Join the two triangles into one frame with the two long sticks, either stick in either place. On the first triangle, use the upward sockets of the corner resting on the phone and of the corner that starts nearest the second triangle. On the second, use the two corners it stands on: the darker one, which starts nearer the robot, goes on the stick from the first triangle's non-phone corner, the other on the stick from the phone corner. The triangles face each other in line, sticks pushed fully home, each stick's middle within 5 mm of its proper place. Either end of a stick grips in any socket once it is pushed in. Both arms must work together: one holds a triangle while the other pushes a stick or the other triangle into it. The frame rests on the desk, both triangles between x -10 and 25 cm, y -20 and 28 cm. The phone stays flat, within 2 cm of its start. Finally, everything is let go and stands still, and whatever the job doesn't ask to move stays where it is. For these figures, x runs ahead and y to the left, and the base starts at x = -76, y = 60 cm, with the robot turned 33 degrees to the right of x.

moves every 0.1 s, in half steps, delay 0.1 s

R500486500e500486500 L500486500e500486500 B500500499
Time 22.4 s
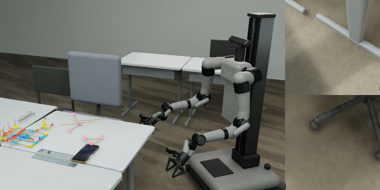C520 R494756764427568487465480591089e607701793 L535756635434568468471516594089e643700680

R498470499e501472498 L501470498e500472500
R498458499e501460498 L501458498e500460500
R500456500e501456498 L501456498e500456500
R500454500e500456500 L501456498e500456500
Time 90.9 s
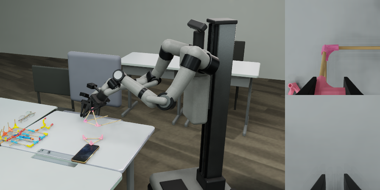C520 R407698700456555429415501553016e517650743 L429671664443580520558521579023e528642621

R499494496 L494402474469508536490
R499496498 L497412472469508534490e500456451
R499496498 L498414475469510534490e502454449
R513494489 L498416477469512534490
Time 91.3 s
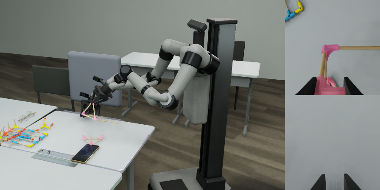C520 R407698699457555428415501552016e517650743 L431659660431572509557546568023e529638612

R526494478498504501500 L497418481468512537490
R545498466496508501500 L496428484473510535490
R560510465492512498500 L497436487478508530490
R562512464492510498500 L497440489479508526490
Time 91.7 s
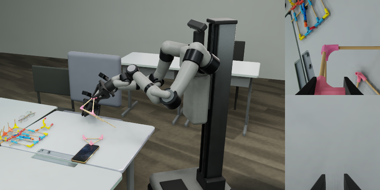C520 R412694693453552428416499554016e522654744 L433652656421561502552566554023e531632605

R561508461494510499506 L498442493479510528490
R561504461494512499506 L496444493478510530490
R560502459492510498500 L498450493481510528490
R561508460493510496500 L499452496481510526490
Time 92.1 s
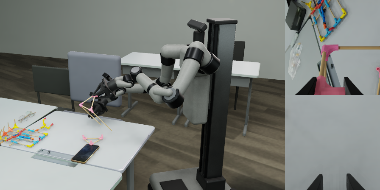C520 R423693685448548430420500560021e533662745 L434649653414551499546578541023e534629600

R563506454492510498500 L499452496481510526490
R563500452492510500500 L500452498481510526490
R562504456492510498505 L501454496479510528490
R562504456492510498505 L500458498479512528490
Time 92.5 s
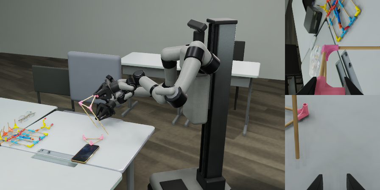C520 R434693677443544431424503565022e543667743 L436647651409541497539588529023e536626596

R560502457492510498500 L500460498481512526490
R560502457494510499500 L501460496481510526490
R560502459494512499500 L503464497479510528490
R560502457494510499500 L502466500481512526490
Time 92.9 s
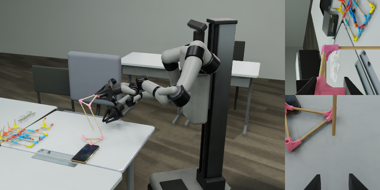C520 R446692668438541433428506569025e553671740 L437646649404529498529595515023e539624593

R553502453494510499500 L503470497477512527490
R546500447494510501500 L504468491471512532490
R510500445496508501500 L506470493471514532490
R479502453 L505470497476514529490
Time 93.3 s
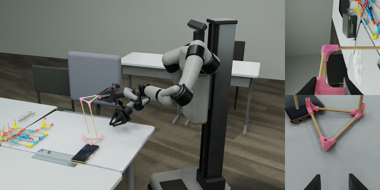C520 R456693657435538434432509573025e559673735 L439647647401515501515599498023e542622590

R469498474e463498485 L501468502485510521490e512506493
R472492479e466496489 L499472512492508515490e511516499
R479500476 L501488515498506508490
R481506477 L500486518498506508490
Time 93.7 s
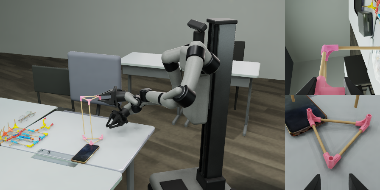C520 R451693652433538436433508574025e554673730 L440647645400507503506599487023e545624589

R482498479 L498478518498506510490
R485498484 L496476516498506510490
R492500490 L498474518500506510490e505516503
R494502492 L497474520500506508490e505520503
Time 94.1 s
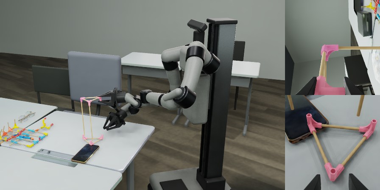C520 R447693648434538435433509574025e551673727 L441648645400506503505599485023e545625589

R492502490 L498484518501504504490
R488502489 L497476520501506506490
R489500487 L495472519500506508490
R494500492 L496472517500504508490
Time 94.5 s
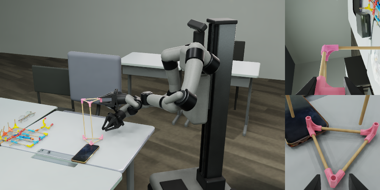C520 R446693646434538435433509574025e549673726 L441650646400506504506599485023e546628590

L496468517500504508490
L496468516500504508490e501506502
L495470511500504508490e502504500
L496474509501504506490
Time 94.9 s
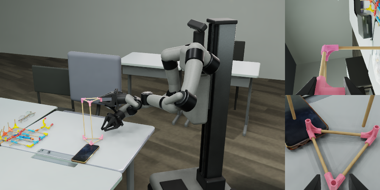C520 R445693646434538435433509574025e548673725 L441650647400505504505599485023e546629590

L497478512501504504490
L498480510
L499486506
L500492502
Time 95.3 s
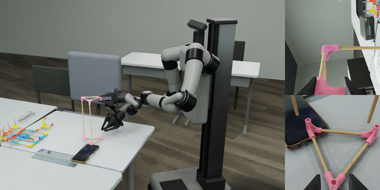C520 R445694646434538436434509574025e548673725 L441649648400504505504599485023e546629590

L498494500
L498496500
hold
hold
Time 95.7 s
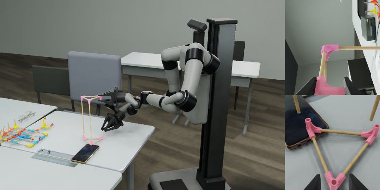C520 R445694646434538436434509574025e548673725 L440648648400504505503599486023e546629590

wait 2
R495508495 L499490498
R492516490 L497484495500498500490
R494514490 L495484495
R496508493 L497496497
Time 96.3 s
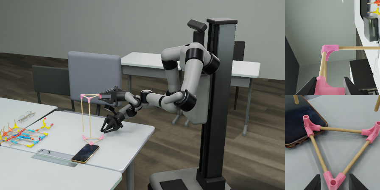C520 R444696645433538436434509574025e547673724 L440645649400503506502599486023e546629590

R496506493500498500500 L499506498
R496510493 L499510498
R496508493 L500510502
R498504493 L500512502
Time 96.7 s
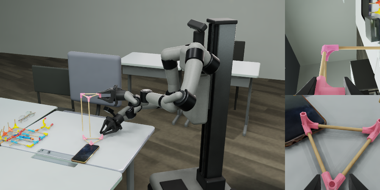C520 R443698644433539436434509575025e547673723 L440645649400502506501599486023e545629590

R499500496 L500516502
R501496496 L500514500e504518507
R501496496 L502512500e505516505
R501498496 L502510499
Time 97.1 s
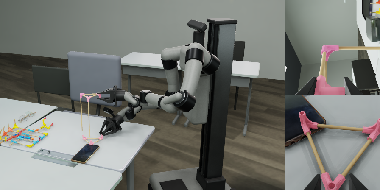C520 R443699643433539436434509575025e546673723 L439646649400502505501599485023e545630591

L502508500
L502508500
L502508500
L502506500
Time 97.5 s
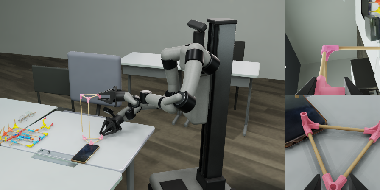C520 R443699643434538436434509574025e546673722 L439646649400502505501599485023e545631591

L500504498
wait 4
L500504500
L501508502
L501510504
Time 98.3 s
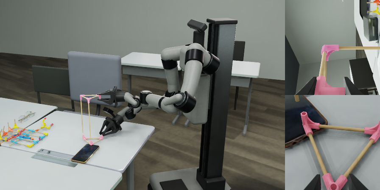C520 R443699643434538436434509574025e546673722 L439647649400503505502599486023e546631591

L501510504
L501506502
L500496502
L498492501
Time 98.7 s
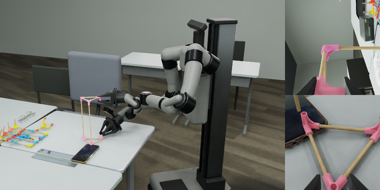C520 R443699643434538436434509574025e546673722 L439649650400504504504599486023e546632592

L500492502
L500492500
L500492500
L500494500
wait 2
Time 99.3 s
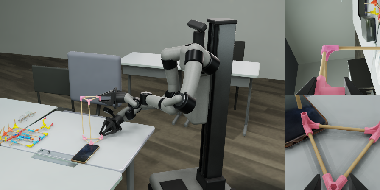C520 R443699643434538436434509574025e546673722 L439649650400503505502599486023e546633592

hold
L500502500
L498504501
L497506503
L499506506
L501504504
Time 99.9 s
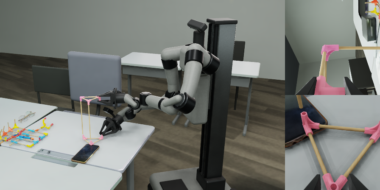C520 R443699643434538436434509574025e546673722 L439649650400502504502599486023e545633592

L501504502
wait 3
L501502504
L501502504
L501502502
hold
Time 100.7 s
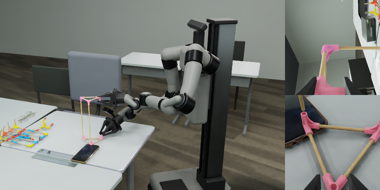C520 R443699643434538436434509574025e546673722 L439650650400502504502599486023e545634593

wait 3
L501502502
L501506502
L501506502
L502504500
L500504500
L500504500
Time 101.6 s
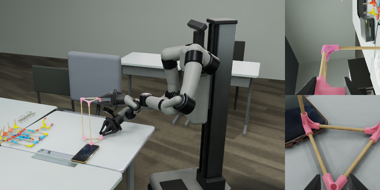C520 R443699643434538436433509574025e546673722 L439651650400503504502599486023e545634593

hold
Le505510503
Le503510503
L500504500
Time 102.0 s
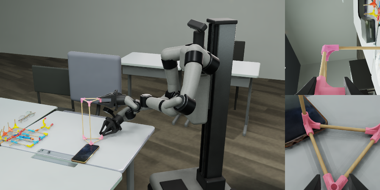C520 R443699643434538436433509574025e546673722 L440652651400502505501599485023e546635593

hold
hold
R502500500
R502504500
